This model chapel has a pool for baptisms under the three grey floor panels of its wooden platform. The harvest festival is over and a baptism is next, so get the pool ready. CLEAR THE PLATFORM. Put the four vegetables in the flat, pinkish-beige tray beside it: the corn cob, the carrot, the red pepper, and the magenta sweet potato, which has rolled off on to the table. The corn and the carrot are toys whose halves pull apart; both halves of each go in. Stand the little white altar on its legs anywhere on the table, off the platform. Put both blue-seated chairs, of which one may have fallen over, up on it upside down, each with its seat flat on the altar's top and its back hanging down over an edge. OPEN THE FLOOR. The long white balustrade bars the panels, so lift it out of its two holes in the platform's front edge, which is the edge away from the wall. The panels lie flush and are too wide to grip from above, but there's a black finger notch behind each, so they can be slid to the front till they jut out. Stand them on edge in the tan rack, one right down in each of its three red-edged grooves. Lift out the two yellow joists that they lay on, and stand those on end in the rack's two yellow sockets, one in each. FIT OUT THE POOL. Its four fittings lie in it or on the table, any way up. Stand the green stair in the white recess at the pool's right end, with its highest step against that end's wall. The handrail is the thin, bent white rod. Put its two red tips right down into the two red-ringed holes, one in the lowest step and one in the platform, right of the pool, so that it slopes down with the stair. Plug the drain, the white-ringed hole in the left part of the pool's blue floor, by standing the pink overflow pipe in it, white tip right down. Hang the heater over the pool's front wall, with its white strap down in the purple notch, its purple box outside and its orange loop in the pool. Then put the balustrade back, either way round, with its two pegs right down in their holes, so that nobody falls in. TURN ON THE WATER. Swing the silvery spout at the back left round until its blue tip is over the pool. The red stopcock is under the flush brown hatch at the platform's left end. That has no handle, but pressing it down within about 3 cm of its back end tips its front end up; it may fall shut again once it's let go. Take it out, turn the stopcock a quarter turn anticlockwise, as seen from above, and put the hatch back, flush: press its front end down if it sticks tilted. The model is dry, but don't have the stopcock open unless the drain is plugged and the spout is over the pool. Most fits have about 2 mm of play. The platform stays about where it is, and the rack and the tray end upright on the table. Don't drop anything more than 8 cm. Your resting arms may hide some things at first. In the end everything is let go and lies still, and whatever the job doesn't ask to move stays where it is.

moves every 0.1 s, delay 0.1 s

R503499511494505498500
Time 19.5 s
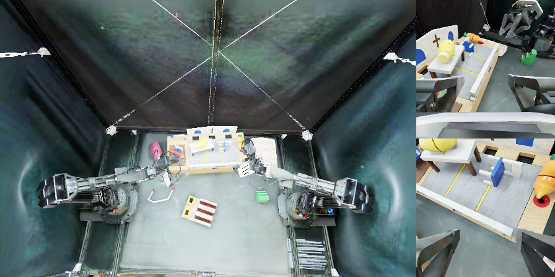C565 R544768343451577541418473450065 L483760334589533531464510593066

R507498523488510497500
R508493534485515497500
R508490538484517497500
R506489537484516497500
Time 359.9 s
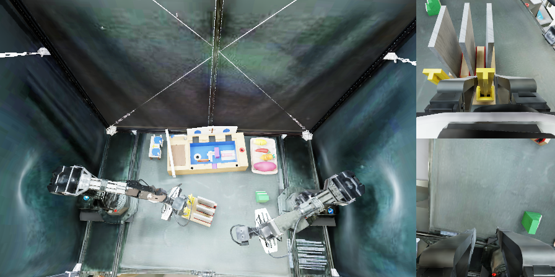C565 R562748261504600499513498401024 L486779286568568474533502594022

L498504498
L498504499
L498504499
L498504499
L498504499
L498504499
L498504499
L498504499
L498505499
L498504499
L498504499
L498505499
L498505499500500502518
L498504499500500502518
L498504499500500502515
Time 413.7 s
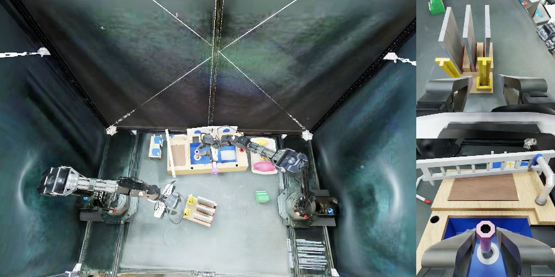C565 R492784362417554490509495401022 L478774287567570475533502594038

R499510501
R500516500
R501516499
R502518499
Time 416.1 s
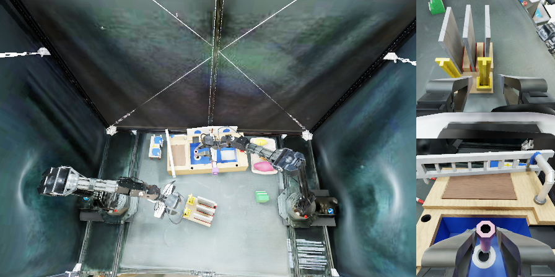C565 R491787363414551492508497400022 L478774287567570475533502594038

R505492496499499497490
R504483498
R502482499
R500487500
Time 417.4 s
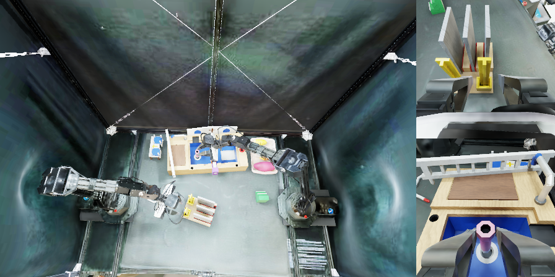C565 R492784362417554490509496400022 L478774287567570475533502594038

R499494500
R499495500
R500495501
R499495500
R500495501
R500495501
R499495500
R499495500
R499495500
R500495501
R499495500
R500496501
R500498500
R499497500
R500498500
R500498500
R500498500
R500498500
R500498500
R500498500
R500497501
R499498500
hold
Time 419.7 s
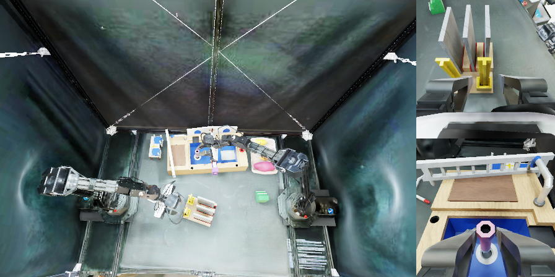C565 R492783362416554490509496400022 L478774287567570475533502594038

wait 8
R501503500
R501505500
R501506499
R502510498
R503514498
R504515498
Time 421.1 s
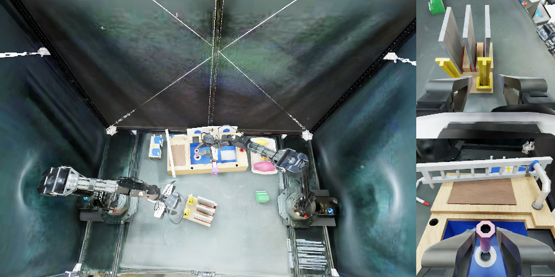C565 R492783363415552491509497400022 L478774287567570475533502594038

R504516498498501497490
R504516498498501497490
R504515497498500497490
R504515497498500497490
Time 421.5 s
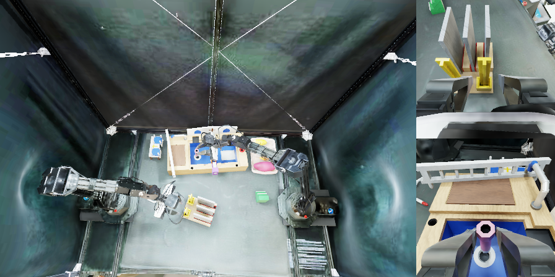C565 R492783363415552492508498400022 L478774287567570475533502594038

R504515497498500497490
R503515497
R503515497
R503514497
R503514497
R503515497
R503514497
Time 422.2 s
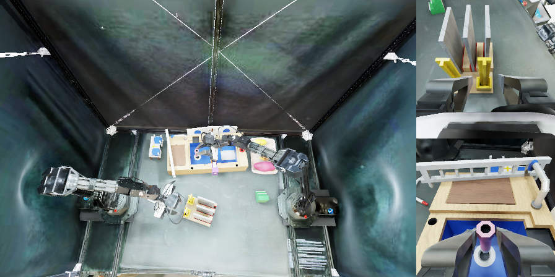C565 R492783363415553492508497400022 L478774287567570475533502594038

R502510497
R501506498
R501503498
R500503498
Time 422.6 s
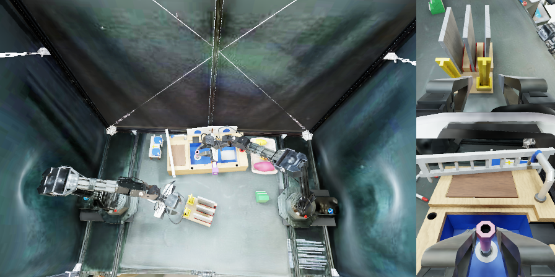C565 R493786362416554491508496400022 L478774287567570475533502594038

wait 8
R500502499
R501504500
R500507500
R500509500
R500506500
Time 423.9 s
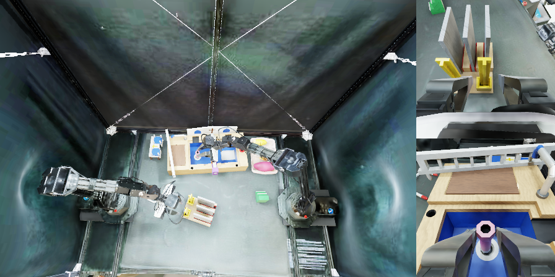C565 R493788362416554491508495400022 L478774287567570475533502594038

R500506500
R500508500
R500510500
R500509499
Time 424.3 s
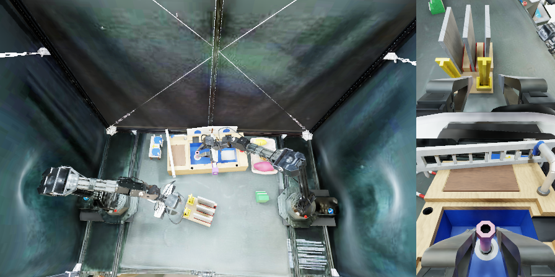C565 R493790363416554491508496400022 L478774287567570475533502594038

R500507499
R500504499
R500503498
R500502498
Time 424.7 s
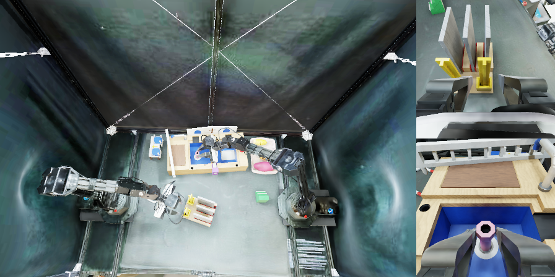C565 R493791363416554491507495400022 L478774287567570475533502594038

R501502499
R500502498
R500502499
R501503498
R500502498
R500502499
R501502498
R500502499
R500502499
R501503499
R501503499501499500518
R500502499501499500518
R500502499500499500515
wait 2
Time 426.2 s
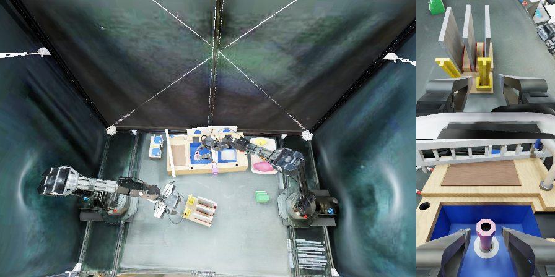C565 R493792362416554491508495400038 L478774287567570475533502594038

hold
hold
R514486501
R529474503
R531453502501499501500
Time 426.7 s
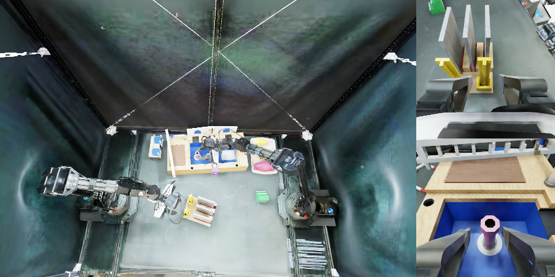C565 R495792361417555489510494401038 L478774287567570475533502594038

R528439503502498502500
R529452492502491501500
R532468482502485501500
R528483484501487500500
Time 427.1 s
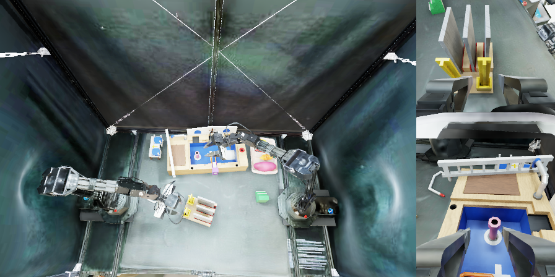C565 R504777359418554483517495402038 L478774287567570475533502594038

R529488484501486501500
R532491480501483501500
R527492484501486501500
R529493484501486501510
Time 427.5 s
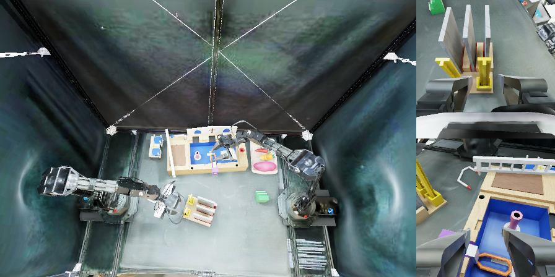C565 R514775352422554467535494407038 L478774287567570475533502594038

R532495481501484501510
R526494484501487501506
R528494484501487501500
R532495480501485500500
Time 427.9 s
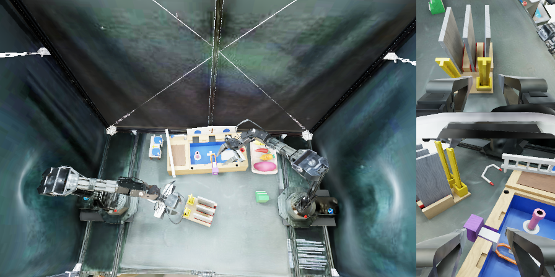C565 R524774345429553454551495414047 L478774287567570475533502594038

R527495484501487500500
R528496483500486500506
R531496480500484501506
R527496484500487501500
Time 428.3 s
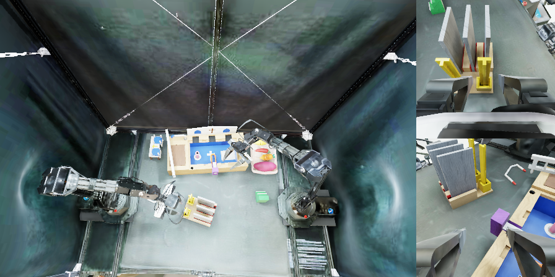C565 R533774338438553442566495425051 L478774287567570475533502594038

R529497483500486500500
R532498480501484500500
R527497483501487500500
R529497483500487500507
